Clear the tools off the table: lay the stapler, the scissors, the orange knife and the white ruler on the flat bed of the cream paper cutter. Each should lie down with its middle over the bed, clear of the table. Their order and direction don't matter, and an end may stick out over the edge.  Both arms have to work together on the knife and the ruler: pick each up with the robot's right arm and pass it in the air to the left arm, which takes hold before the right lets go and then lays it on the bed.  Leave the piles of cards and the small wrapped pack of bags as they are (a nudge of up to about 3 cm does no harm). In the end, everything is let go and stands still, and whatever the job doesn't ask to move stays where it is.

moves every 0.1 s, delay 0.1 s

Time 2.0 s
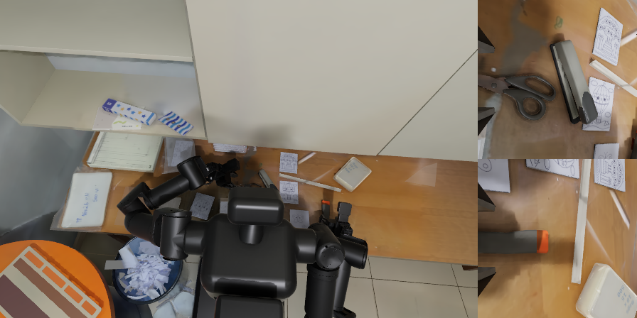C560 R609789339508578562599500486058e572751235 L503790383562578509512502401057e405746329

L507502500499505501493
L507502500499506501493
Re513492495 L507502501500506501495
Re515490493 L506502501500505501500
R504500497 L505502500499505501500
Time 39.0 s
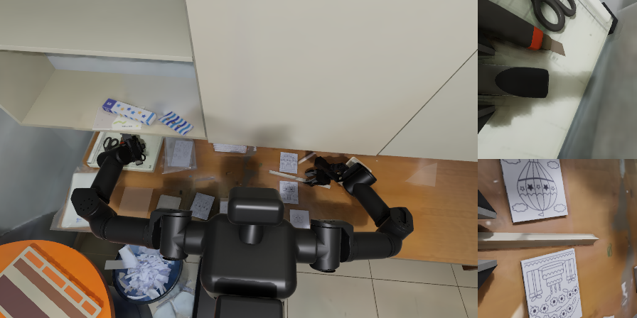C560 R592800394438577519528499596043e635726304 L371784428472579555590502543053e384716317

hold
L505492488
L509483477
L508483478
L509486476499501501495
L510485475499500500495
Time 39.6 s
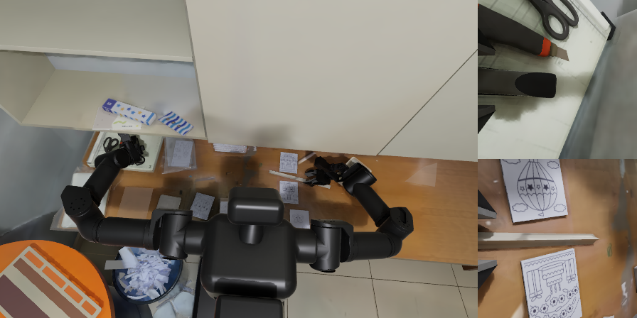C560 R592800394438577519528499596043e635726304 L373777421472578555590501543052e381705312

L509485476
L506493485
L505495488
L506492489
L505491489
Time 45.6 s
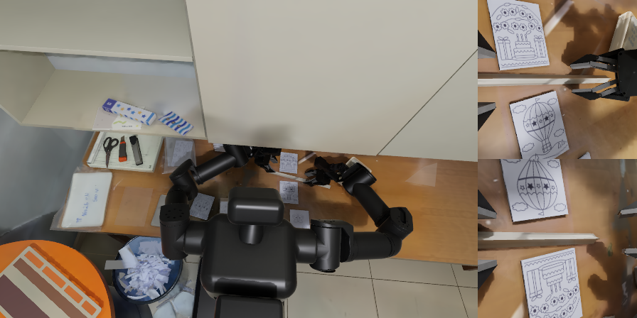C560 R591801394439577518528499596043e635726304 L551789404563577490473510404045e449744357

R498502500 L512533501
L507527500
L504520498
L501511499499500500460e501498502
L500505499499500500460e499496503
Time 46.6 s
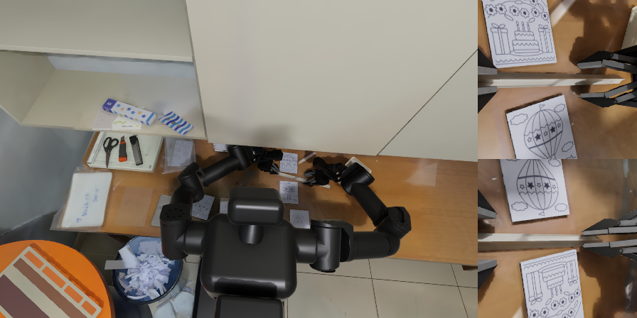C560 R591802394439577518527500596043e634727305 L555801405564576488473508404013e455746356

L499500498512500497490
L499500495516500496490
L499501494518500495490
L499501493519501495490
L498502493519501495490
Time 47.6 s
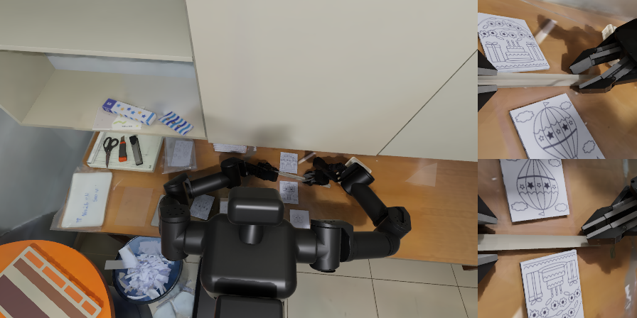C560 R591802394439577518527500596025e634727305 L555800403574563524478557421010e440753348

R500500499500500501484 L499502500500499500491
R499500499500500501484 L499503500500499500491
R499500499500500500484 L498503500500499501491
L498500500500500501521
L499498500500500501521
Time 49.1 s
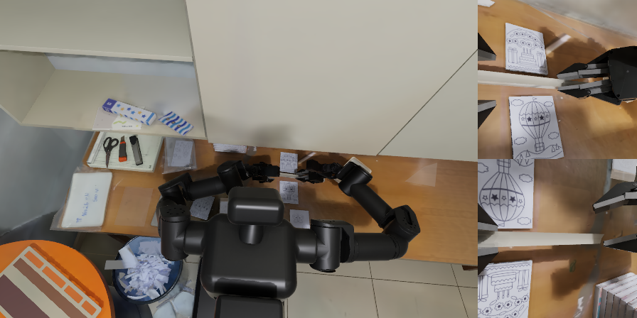C560 R577789392437574523511479597017e637721302 L545778390563571530499539408042e437753346

R474479495512490499490 L504490494
R479483496510492499490
R488490498506496499490 L501498500
R496495500 L505503502
R501498502 L509507504
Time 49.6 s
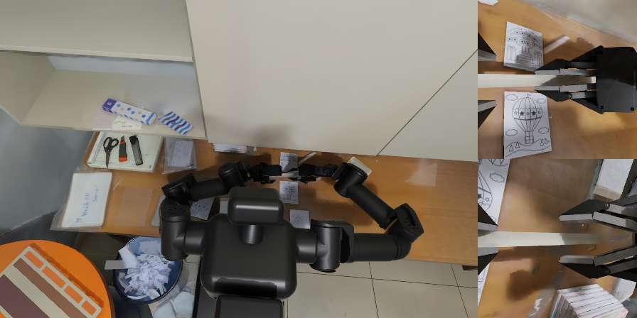C560 R566781390435571526498463593017e638719301 L546775387564571530503537407042e440754347

R501498502 L509509504
R501499502 L508507503
R501499502 L504504501
R501499501 L504503501
L504503502
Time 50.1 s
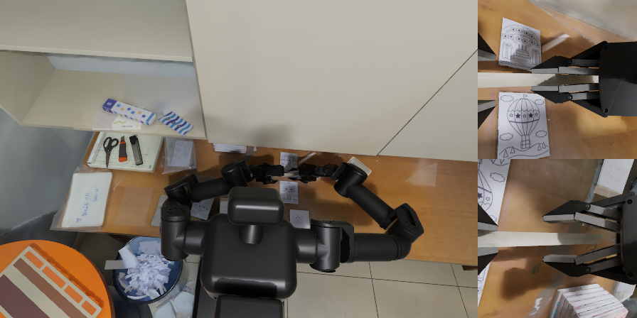C560 R566781390435571527498463593017e638719300 L549778389564571530503537407042e442755346

L505503502
L505503502
L505503502
L504503501
L503501501
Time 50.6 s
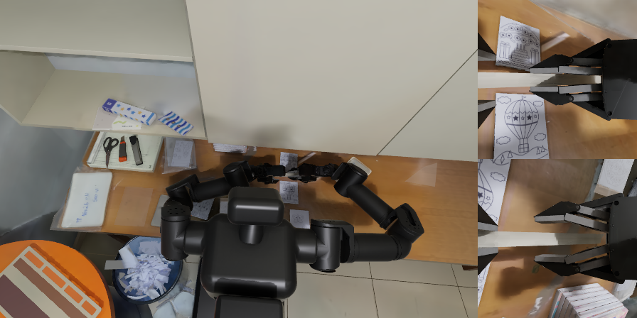C560 R567781390435571527498463593017e638719300 L551780390564571530503537407042e444755346

L502500500500500500460
L501499500500500500460
L501498500500500500469
L501499500500500500484
L501499500500500500483
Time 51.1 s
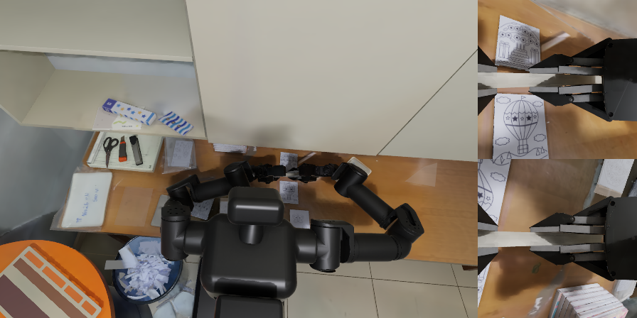C560 R567781390435571527498463593017e638719300 L551781390563571530503537407017e444756346

L501499499500500500483
hold
hold
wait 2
R500500500499500500528
R500500500499500500528
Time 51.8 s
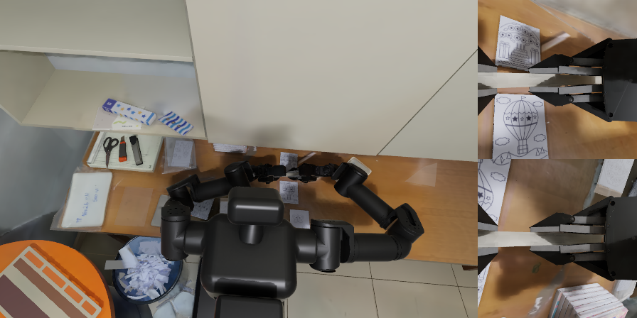C560 R567781390435572527498463593018e638719300 L551781390563571530503537407017e444756346

R499500500500500500523
R499500500500500500507
hold
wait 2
R510490496 L487499501
R519479492 L475498500
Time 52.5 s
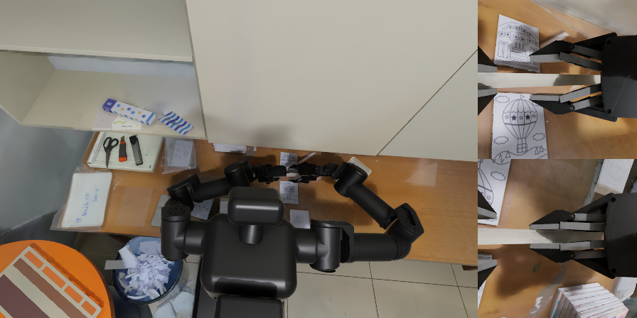C560 R567780390435571527498463593043e639718300 L551780390563571530503537407017e443756346

R519482494 L479499500500499499490
R516485493500500500512 L477499499500496497490
R516485490499500500512 L469499499500494495490
R520482490500500499509 L463500500499493495490
R522480487500500499522 L465500500499490494490
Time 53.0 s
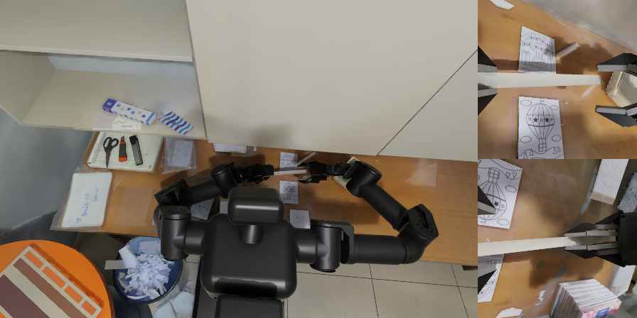C560 R576770386435571527498463593053e641707295 L537779390565568534510536407017e432757339

R525479486500500499520 L466499501499488492490
R518486490500500499514 L477501499498492494490
R509496495 L475501501499489493490
R502501498 L469498503499485489490
L462501501498484488490
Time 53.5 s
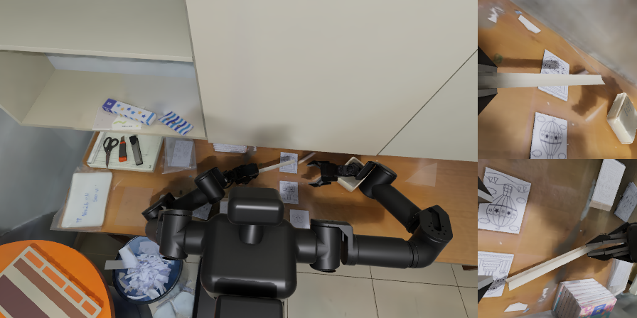C560 R583763382436572527497463593074e642696290 L523778392566560546532533411017e423762323

L461501502498483489490
L462502502498483489490
L463501502498483488490
L461502502498483488490
L461501502498483488490
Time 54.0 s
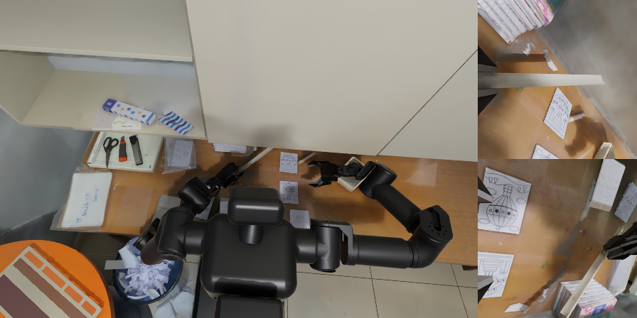C560 R583763382436572526497463593074e642696290 L504777394561548563562521424017e421767298

L461501502498483489490
L461501502498483490490
L461501503497484491490
L462501504497484491490
L462499505498484492490
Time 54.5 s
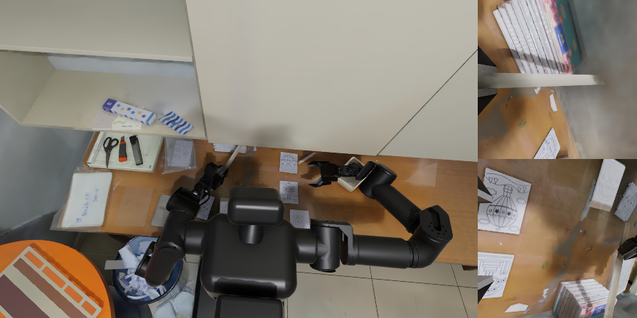C560 R583764381436572526497463593074e642696290 L485777397549540577583504445017e427768278

L462500504498485492490
L461499505497486493490
L461500506496485494490e506500496
L462498507497486495490e501500501
L462499507497487496490
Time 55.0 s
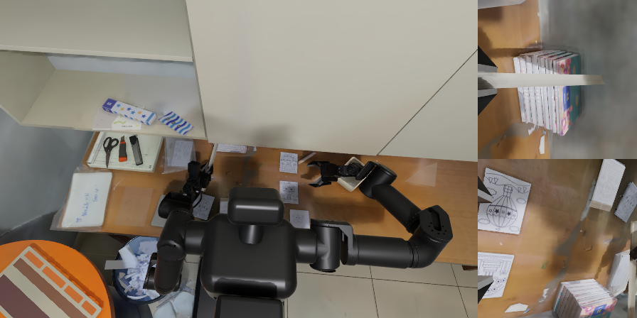C560 R583764381436572526497463593074e642696290 L467776400532539586595490469017e435769272

L462499508496487497490
L462498508495487497490e501505514
L463496509496488497490e496504516
L461498509495489499490
L462499510494489500490
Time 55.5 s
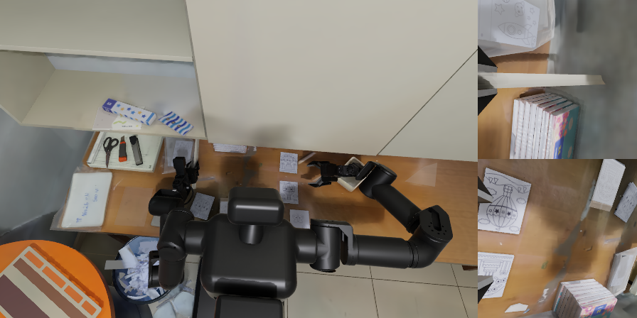C560 R583764381436572526497463593074e642696290 L448777404516546587598483491017e437771278

L463496511495489500490
L464496511494490500490e491503531
L463497511493490501490e486500534
L460497512493491502490
L463496512493492502490
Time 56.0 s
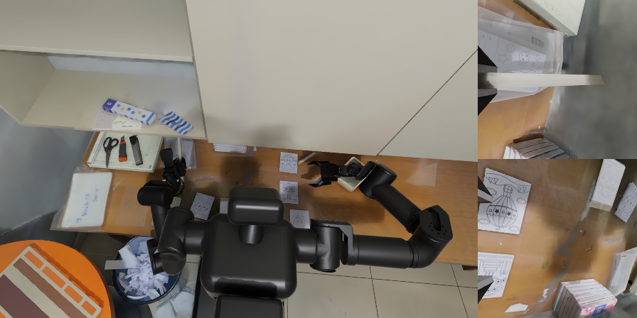C560 R583764381436572526497463593074e642696290 L430777408500557582598485511017e436773293

L463496513493491502490
L464496513493491502490
L465496513492492502490e470486529
L462497512492492502490e463482524
L461499511492492502490
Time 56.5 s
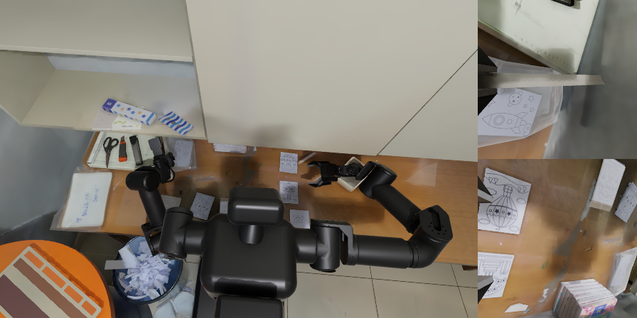C560 R583764381436572526497463593074e642696290 L412776414485568572596492527017e430769311

L464502511492492502490
L466503512492493502490
L469510511494495501490e474483508
L471515509496496501490e471483497
L480519504496498501490
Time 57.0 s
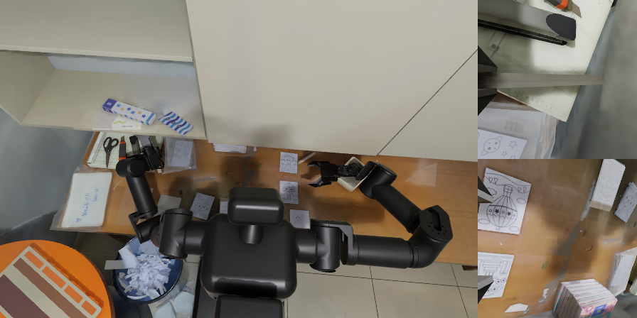C560 R583764381436572526497463593074e642696290 L395778420475575561592498540017e418761320

L488517501
L495510500499500500519e487494491
L497504499499500501519e490495493
L499503498499500501517
L500502499499500500506
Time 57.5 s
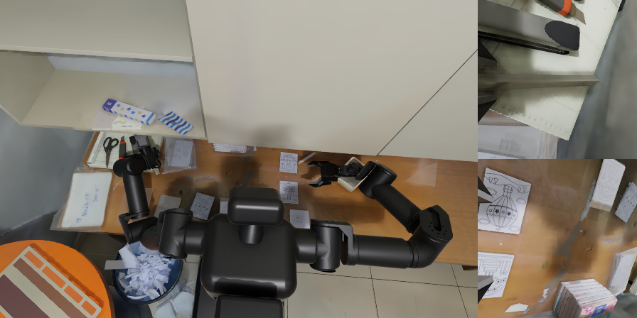C560 R583764381436572526497463593074e642696290 L390783422474576559591500541032e411758317

L500502499
hold
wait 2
L505491489500500500508
L510482479500500500508
L510478477501500500505e500504487
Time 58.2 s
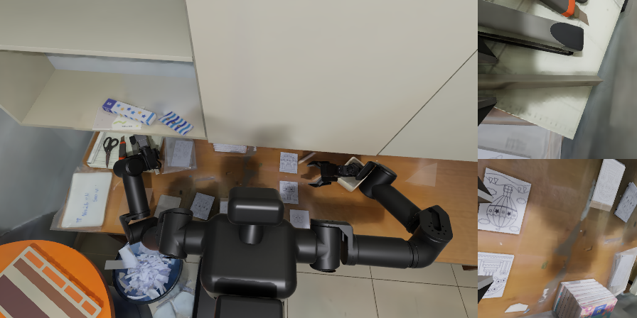C560 R583764381436572526497463593074e642696290 L392781418474577558591500541039e412758316

L505486486e490497485
L502491487500500501508
L505491487500500500508
L505490488500500500506e488494485
L504492490e482490483
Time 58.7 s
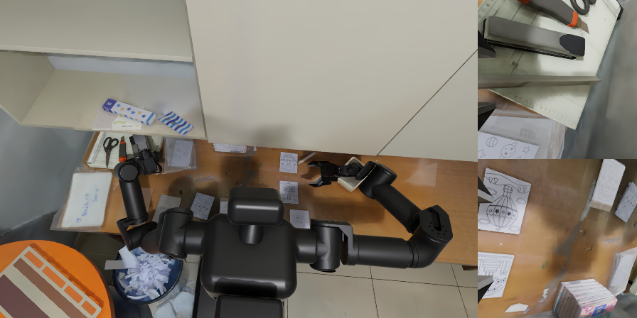C560 R583764381436572526497463593074e642696290 L395774411474577559591499541048e410759311

L502495490
L503497493
L502496495e486489487
L502496496e482486485
L501498494
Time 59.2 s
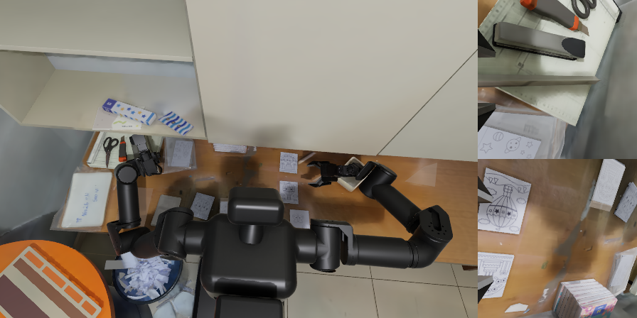C560 R583764381436572526497463593074e642696290 L396771407474576559591499541049e404755306

L503499495
L501497496
L501497497e490490491
L500498498e490490492
L500501498
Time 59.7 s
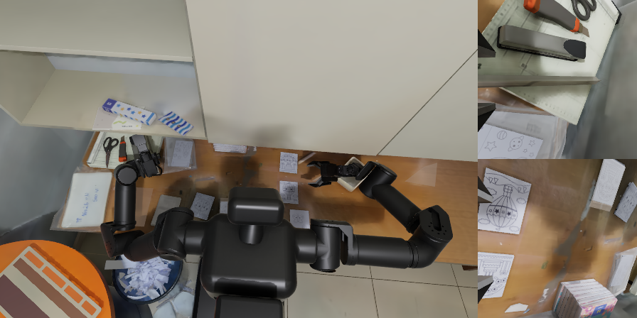C560 R583764381436572526497463593074e642696290 L397769406474576559591500541049e400752302

hold
hold
hold
hold
hold
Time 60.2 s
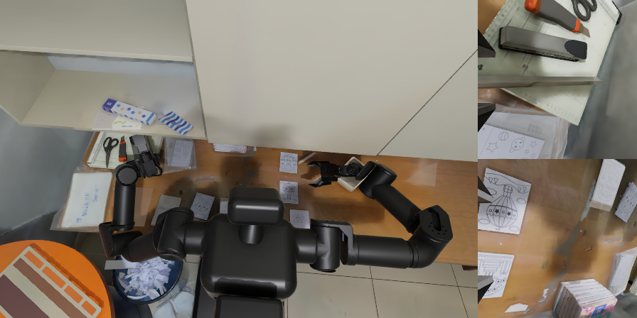C560 R583764381436572526497463593074e642696290 L397770405474577559591500541049e399751302

hold
hold
hold
hold
hold
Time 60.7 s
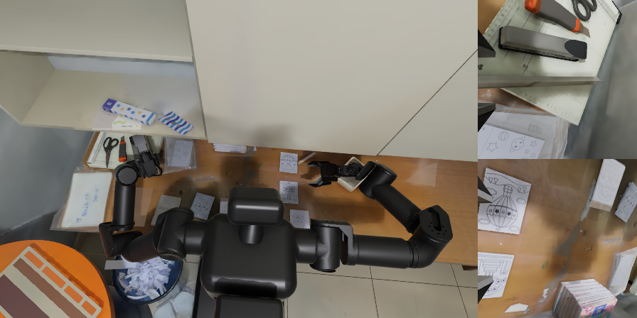C560 R583764381436572526497463593074e642696290 L397770405474577559591500541049e399751302

hold
hold
hold
hold
hold
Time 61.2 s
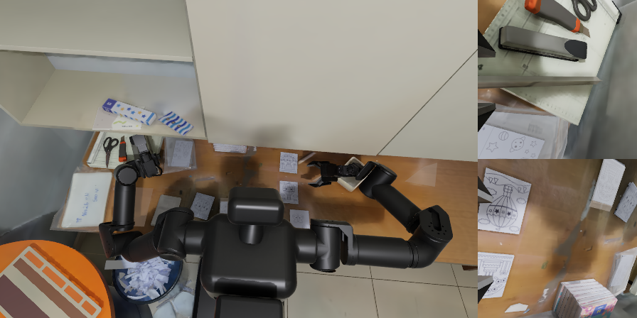C560 R583764381436572526497463593074e642696290 L397770405474577559591500541049e399751302

done
